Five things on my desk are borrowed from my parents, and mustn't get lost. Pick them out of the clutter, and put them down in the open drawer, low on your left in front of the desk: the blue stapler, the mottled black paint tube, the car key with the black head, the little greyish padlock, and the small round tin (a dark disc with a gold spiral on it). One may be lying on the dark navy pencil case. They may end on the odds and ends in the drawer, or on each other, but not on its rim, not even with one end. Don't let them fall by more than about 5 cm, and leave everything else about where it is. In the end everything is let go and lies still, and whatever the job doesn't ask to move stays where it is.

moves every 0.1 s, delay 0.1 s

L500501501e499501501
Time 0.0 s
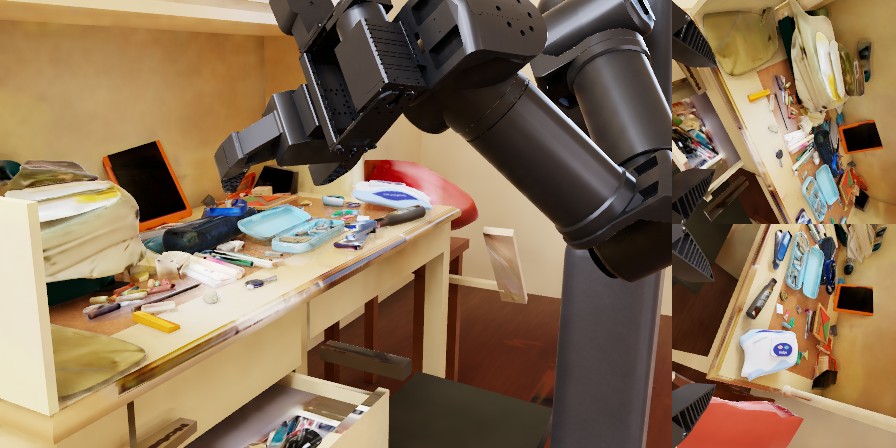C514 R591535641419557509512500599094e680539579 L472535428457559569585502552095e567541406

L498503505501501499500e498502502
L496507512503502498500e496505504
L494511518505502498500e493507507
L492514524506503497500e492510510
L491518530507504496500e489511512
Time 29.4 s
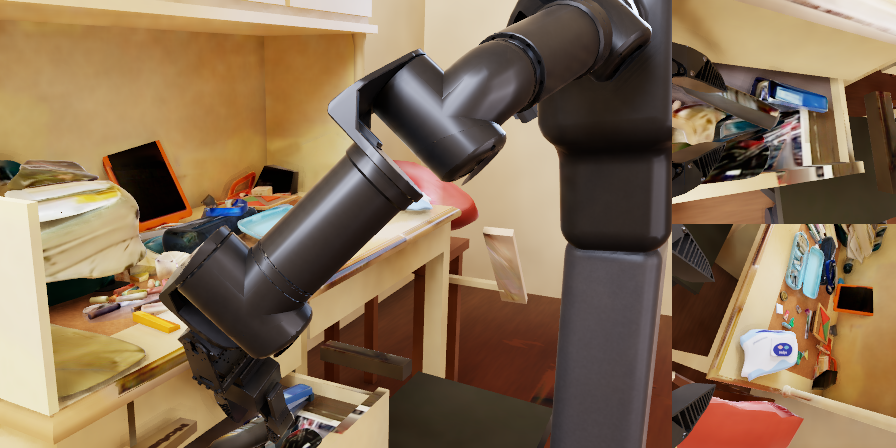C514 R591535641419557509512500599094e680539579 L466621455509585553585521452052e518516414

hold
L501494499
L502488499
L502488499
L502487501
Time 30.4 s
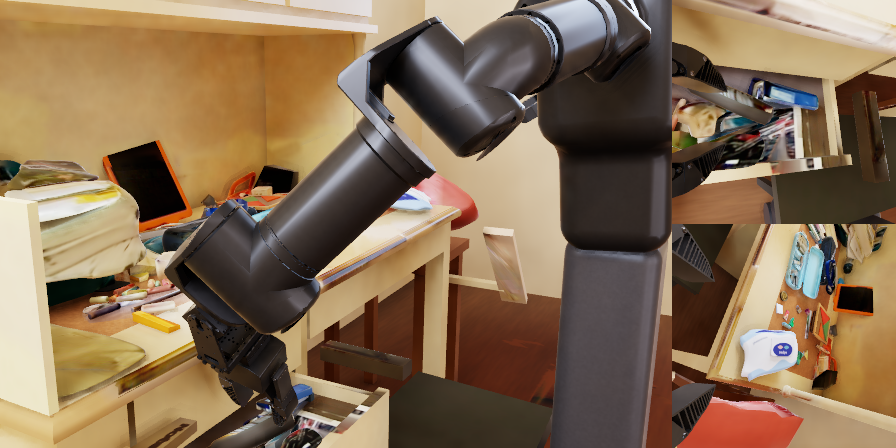C514 R591535641419557509512500599094e680539579 L468614454509585552585521452053e520509409

L498498502
L498498502
L498499502
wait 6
L504495507501501498500e500498500
L516481525504502492500e500493497
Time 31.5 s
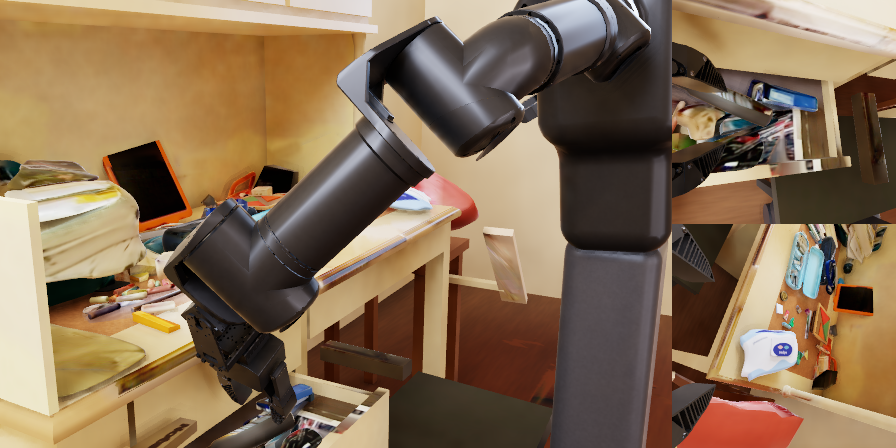C514 R591535641419557509512500599094e680539579 L467614455509585553585521452053e520509409

L533464545508505485500e502487494
L549449556510508479500e504484492
L559442555511510477500e505483491
L557444544510510480500e506485492
L540463525506508487500e505490494
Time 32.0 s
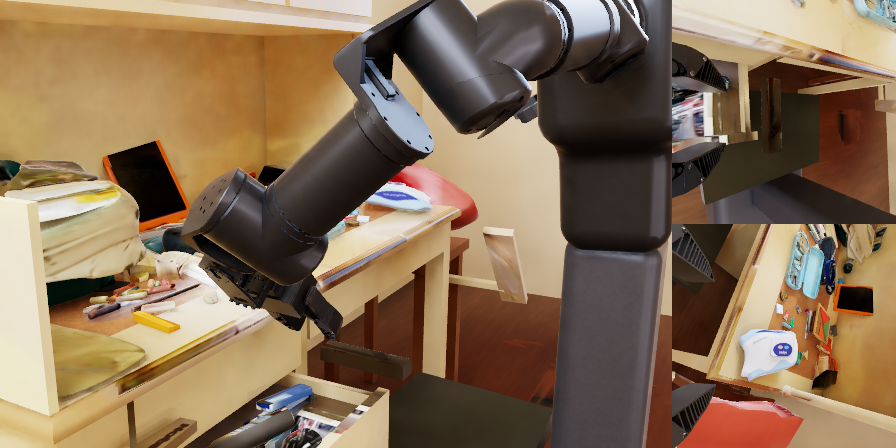C514 R591535641419557509512500599094e680539579 L489592477541568561583500444053e521503406

L518484509502504495500e503496497
L505497501
L501500499
L502501499
L502501498
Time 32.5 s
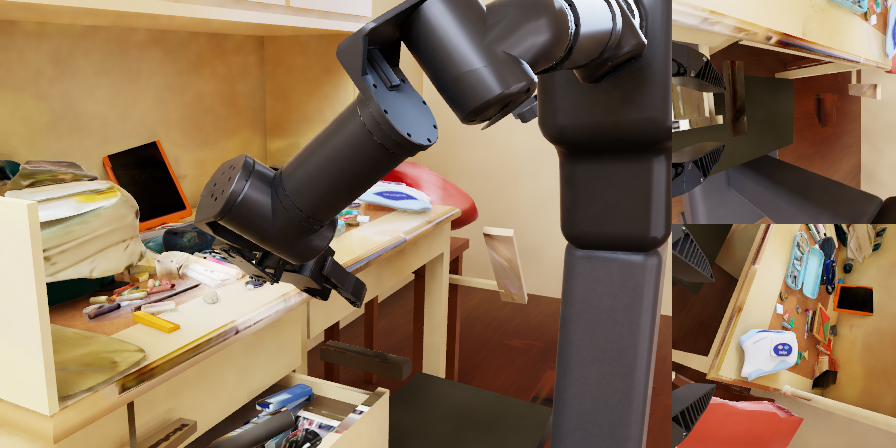C514 R591535641419557509512500599094e680539579 L495585482549562561580496440053e522501405

L501501498
hold
L498500506501499500500e499501501
L492499524504496499500e493506507
L484496551508492498500e485512516
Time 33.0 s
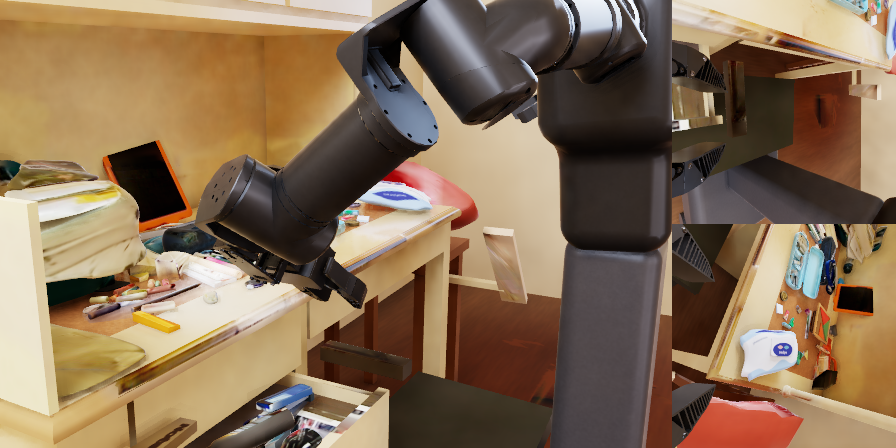C514 R591535641419557509512500599094e680539579 L495585484548562562581497441053e521502406

L477494574510490497500e477516525
L474491592511488496500e472518535
L473487605511486495500e468517544
L477485613509486494500e467513553
L483484617506486494500e467509562
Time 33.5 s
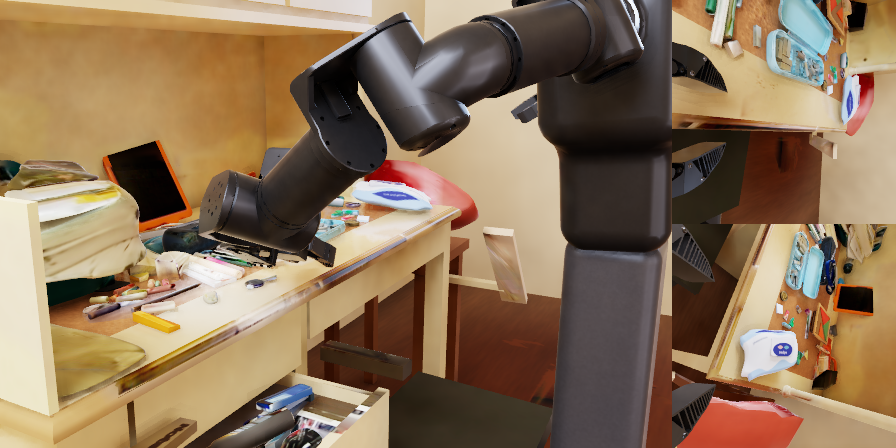C514 R591535641419557509512500599094e680539579 L482580528535545582592499462053e509509423

L492485618503487494500e470502569
L503487613499489494500e475496574
L513492604494491496500e481489576
L522495593491492499500e488483575
L529499580489493502500e495478572
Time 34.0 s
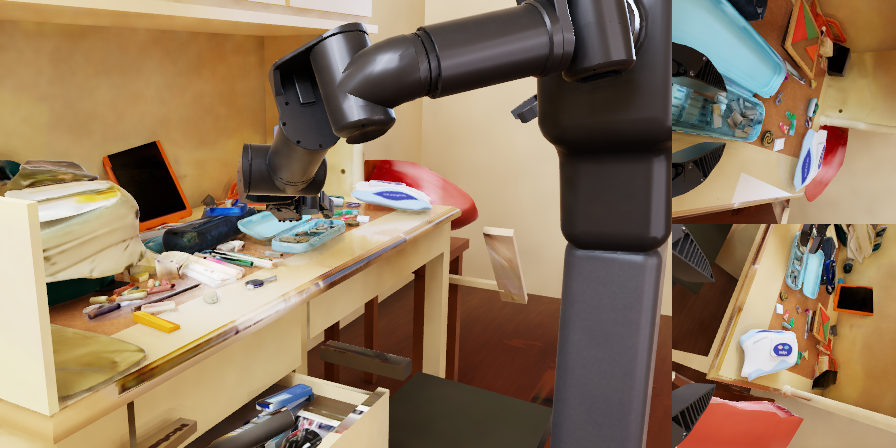C514 R591535641419557509512500599094e680539579 L482575585518544588598489485053e497509458

L533502565488495504500e502476567
L532504550487496506500e507476559
L528505537488497507500e510478551
L524505526490498507500e511481540
L517505516492499506500e510486529
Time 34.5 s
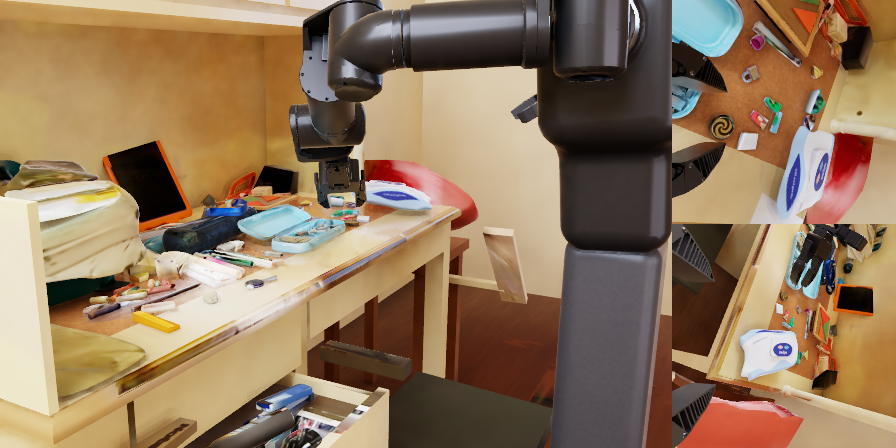C514 R591535641419557509512500599094e680539579 L497576613506562578600495496053e499499488

L510503508495500504500e506491517
L502501502498499502500e503496507
hold
hold
hold
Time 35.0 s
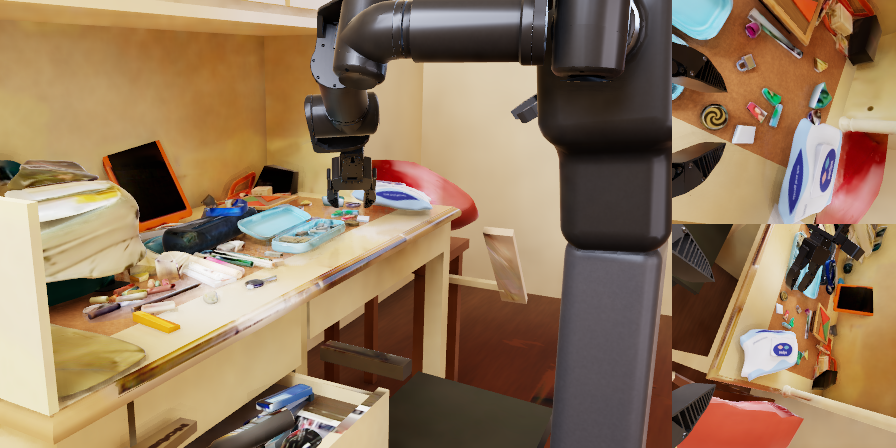C514 R591535641419557509512500599094e680539579 L501577616502567575600500498053e501495495

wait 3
L500505503
L500510506
L501513506
L500513505
L500513506
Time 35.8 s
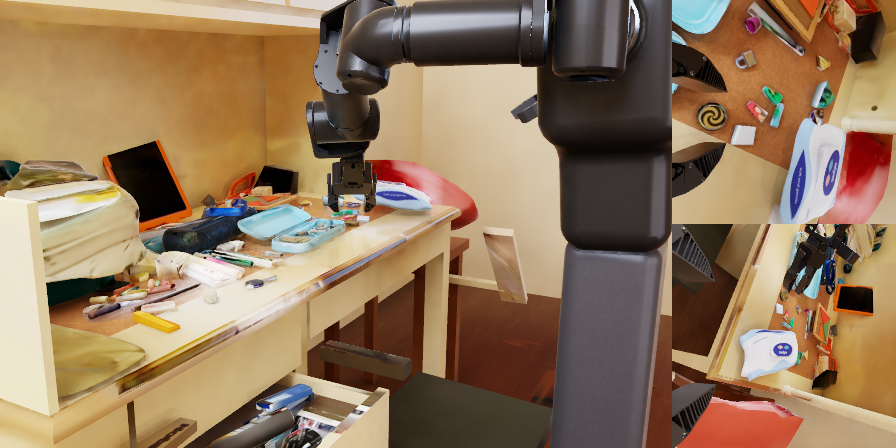C514 R591535641419557509512500599094e680539579 L501581618502567575600500498053e503498497

L500513506e505518505
L500512505e504518503
L500509505
L500506504
L501504503
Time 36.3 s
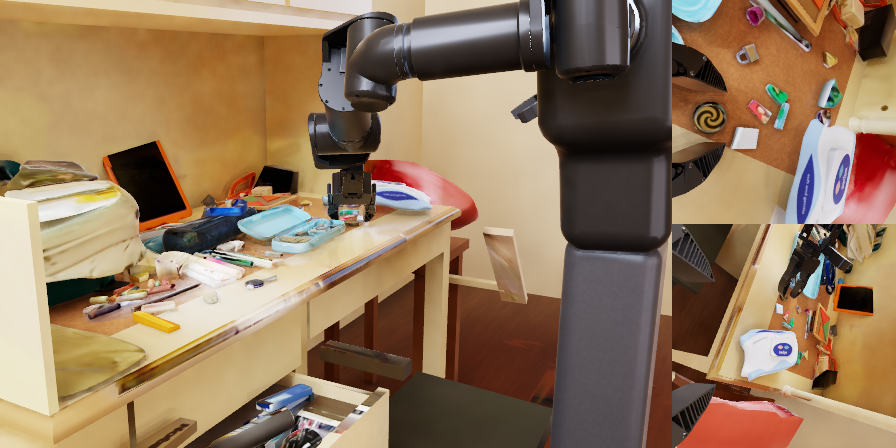C514 R591535641419557509512500599094e680539579 L501586620502567574600500498053e505504499

L500503503
L499503502
L500502501500500500460e501508498
L500501500500500500460e500508497
L499500500500500499460
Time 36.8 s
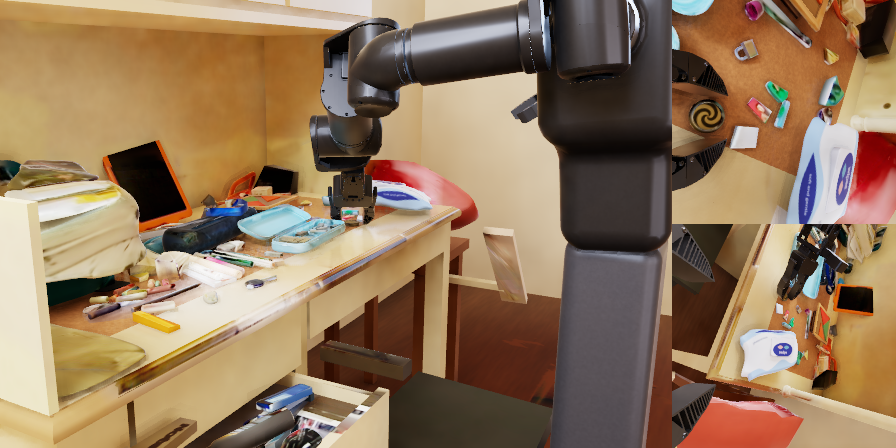C514 R591535641419557509512500599094e680539579 L502587621502567574600500497040e506505500

L498500500500500500467
L497499500500500500467
L499500500500500500467
L499495498
L500491497
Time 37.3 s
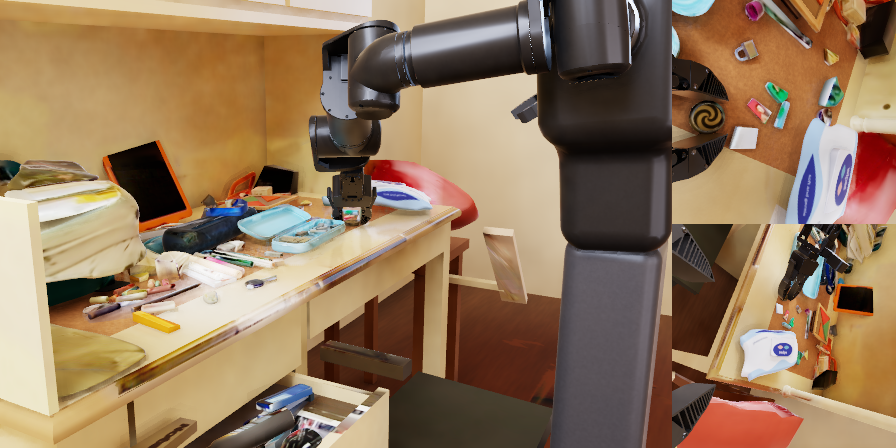C514 R591535641419557509512500599094e680539579 L501587621502567574600500497034e505506499

L500487497
L500487497
L500487497
L500488497e496500492
L500488497e496501492
